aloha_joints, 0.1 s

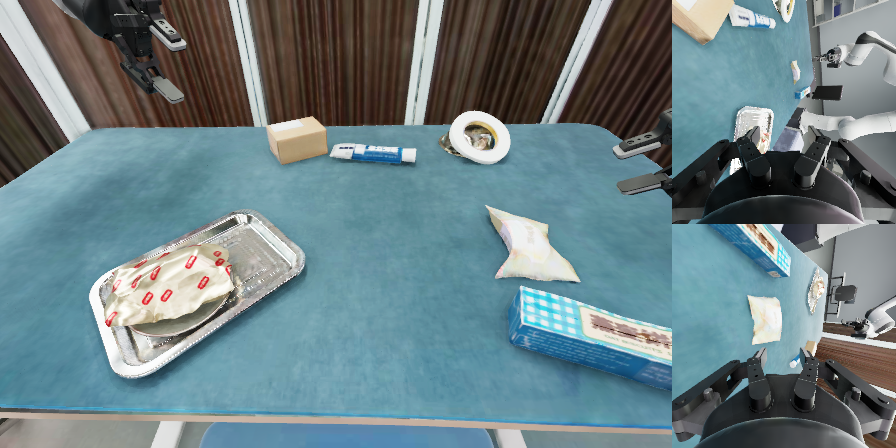R joints -28 21 -12 -126 52 100 69, 433 -383 125, 15 84 -53, 5 53 85, 52. L joints 19 25 -6 -101 -35 82 8, 506 215 228, -42 -73 -54, -28 -47 84, 74. Camera 82 -22 335, 75 5 -66, 4 -100 -3
[0.336, 0.441, -0.102, -1.767, -0.619, 1.436, 0.145, 0.88, -0.484, 0.372, -0.218, -2.201, 0.916, 1.742, 1.211, 0.61]

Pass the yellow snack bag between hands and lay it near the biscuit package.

[0.336, 0.441, -0.102, -1.767, -0.619, 1.436, 0.145, 0.88, -0.485, 0.296, -0.234, -2.211, 0.853, 1.685, 1.285, 0.61]
